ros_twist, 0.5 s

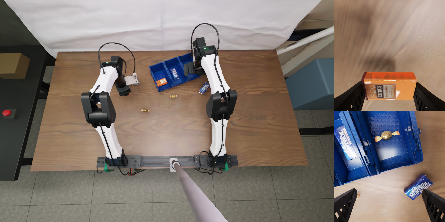R 498 -165 126, 18 4 -98, 6 -100 -2, 93. L 428 261 58, 1 1 -100, -91 -41 -1, 62. Camera 24 -4 913, 29 1 -96, -1 -100 -1

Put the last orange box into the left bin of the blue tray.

right_twist: {linear: {x: -0.065, y: -0.134, z: -0.047}, angular: {x: -0.19, y: 0.15, z: 1.27}}
right_gripper: {position: 0.094}
left_twist: {linear: {x: 0.053, y: -0.266, z: 0.079}, angular: {x: 0.01, y: -0.22, z: -0.10}}
left_gripper: {position: 0.021}
